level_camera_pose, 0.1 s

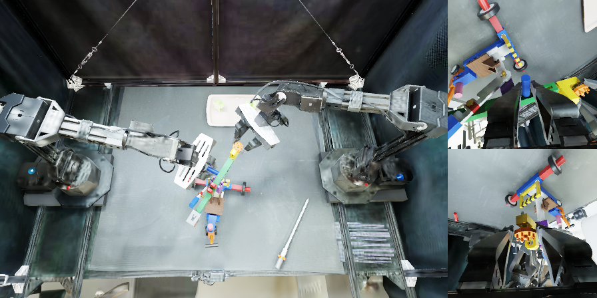R 59 767 358, -43 86 -27, 55 1 -83, 29. L -24 784 288, 36 92 15, 47 -31 82, 12. Camera 974, 1 91 42, 100 -2 0
R515692340457586473555501417029 L494696322536592515547469582012

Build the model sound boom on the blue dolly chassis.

R515693339453586481541502409000 L494696322536592515547469582000
